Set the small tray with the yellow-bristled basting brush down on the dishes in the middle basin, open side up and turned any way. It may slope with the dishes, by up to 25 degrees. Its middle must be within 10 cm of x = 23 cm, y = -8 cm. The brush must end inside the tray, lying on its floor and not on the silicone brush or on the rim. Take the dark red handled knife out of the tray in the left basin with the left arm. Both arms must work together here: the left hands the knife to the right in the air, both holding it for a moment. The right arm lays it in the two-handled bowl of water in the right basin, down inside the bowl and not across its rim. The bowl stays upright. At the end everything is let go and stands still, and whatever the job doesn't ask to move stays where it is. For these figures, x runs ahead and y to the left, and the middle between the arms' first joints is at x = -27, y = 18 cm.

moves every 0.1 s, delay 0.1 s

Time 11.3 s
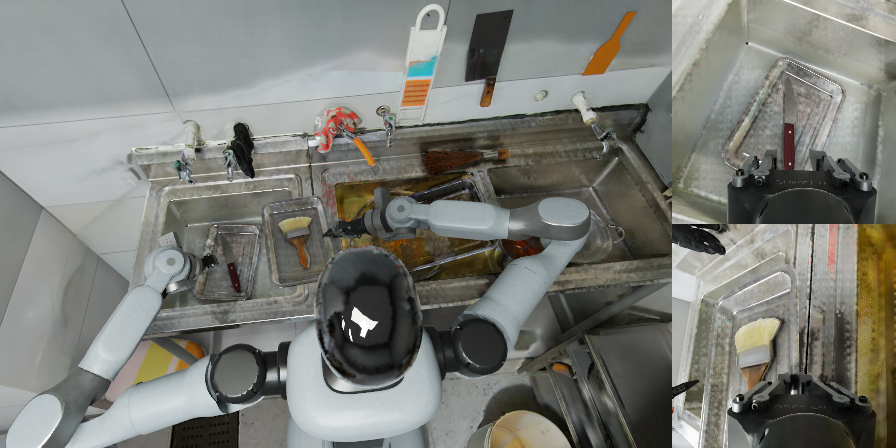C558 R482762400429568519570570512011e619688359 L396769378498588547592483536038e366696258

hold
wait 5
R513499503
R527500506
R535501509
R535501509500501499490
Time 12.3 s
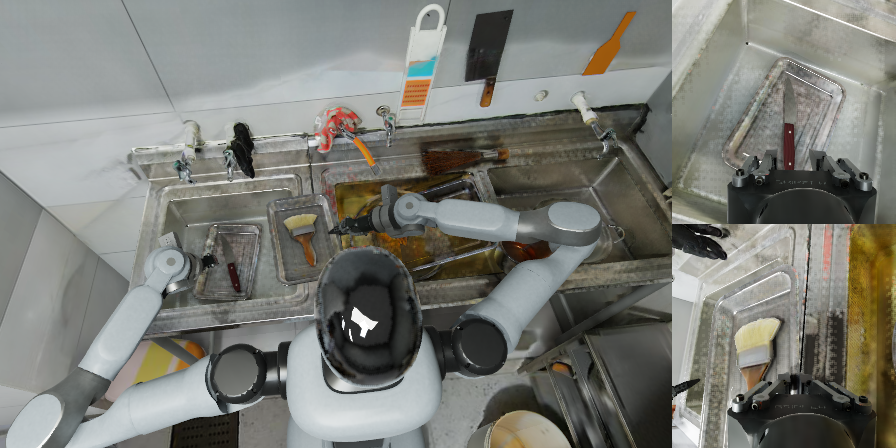C558 R488761401428567519570571513011e623688354 L396769378498588547592483536038e366696258

R534501509
R534501509500502499490
R535502509
R534501508
R535501509501501499490
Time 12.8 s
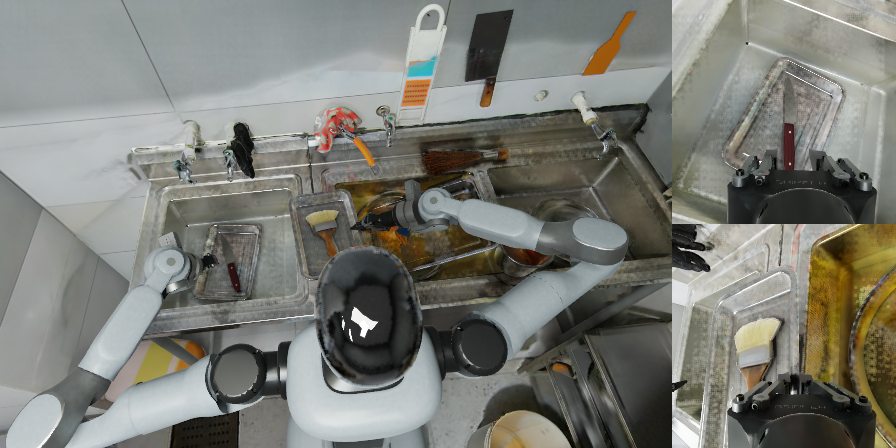C558 R505761405430568519571570513011e631688343 L396769378498588547592483536038e366696258

R534501509
R534501509
R535502509500502499490
R535502509 L500506500
R534501508 L501513501499500499500
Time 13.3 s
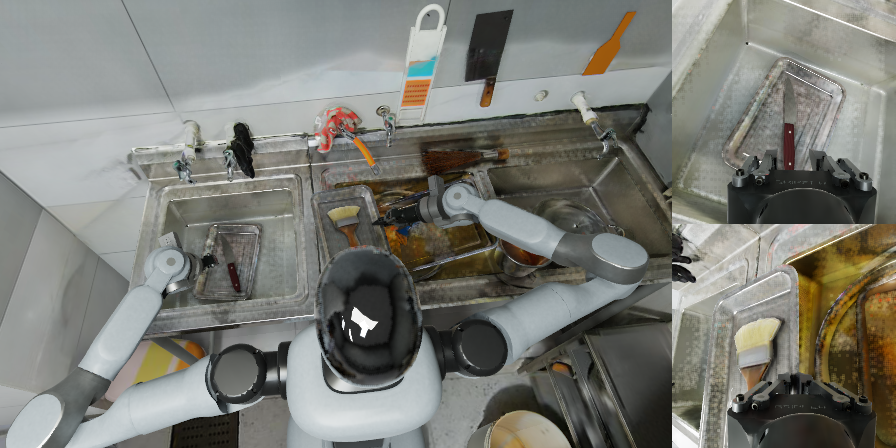C558 R522762410431569520572568513011e637689333 L396769379498588547592483536038e365696259

R535502509 L502517500497500499500
R535502509500502499490 L501517501
R535501509 L502517501498500499500
R535501508 L502517500
R537502509500501498490 L501516501498500499500
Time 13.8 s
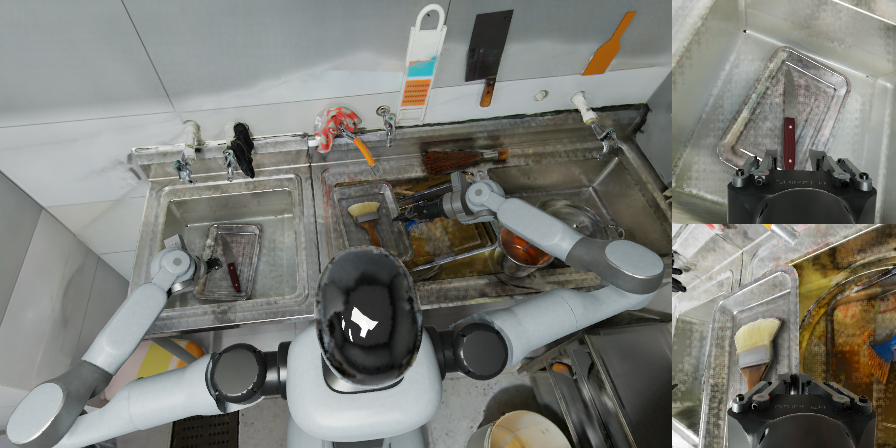C558 R539762414431569521572568512011e639684327 L397777379499589545592483536038e364695262

R537502509500501497490 L502517500
R537503510501501497490 L501517500498501500500
R537505510500502497490 L502517499
R536509509500502496490e491479507 L502516501498500499500
R534510510500501494490 L502517500
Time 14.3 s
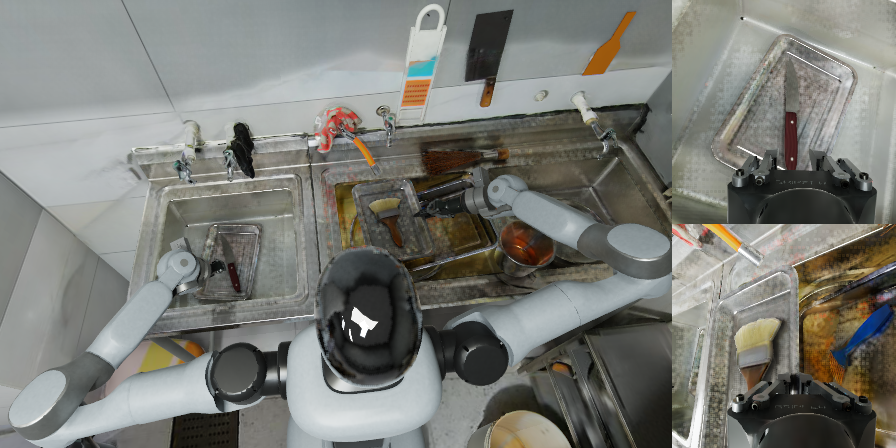C558 R556764418434571522574566511011e636669328 L398785380500591542592483536038e363694267

R532513511500501493490 L501517501498500499500
R530516512500501493490 L501517500
R528521511499500491490e483481522 L501516501498500500500
R526523511499500490490e477477527 L501517499
R516514506499500493490 L501510500
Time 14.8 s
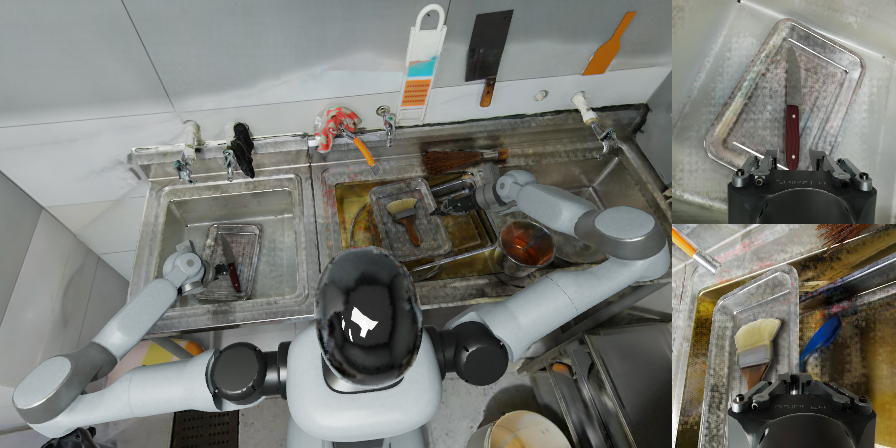C558 R570771425444579523583555512011e631663334 L399793381501592539592483536038e362694272

R512515503499501496490 L500504499
R512519504500501496490e485491518
R513519504500500496490e482489521
R509511501
R507510501
